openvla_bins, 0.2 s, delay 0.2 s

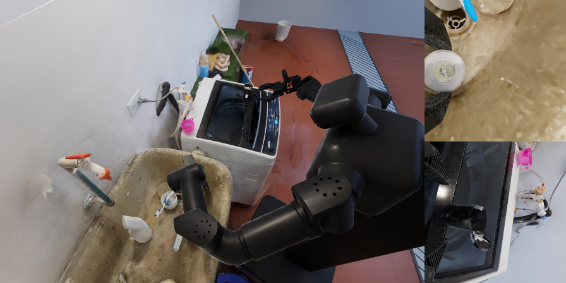R 298 -306 1331, -92 23 31, -2 -83 56, 79. L -86 253 1044, -9 40 91, 93 -29 22, 62. Camera 1018, 0 -61 -79

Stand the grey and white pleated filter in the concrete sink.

122 130 129 128 128 128 211 128 128 128 128 128 128 59
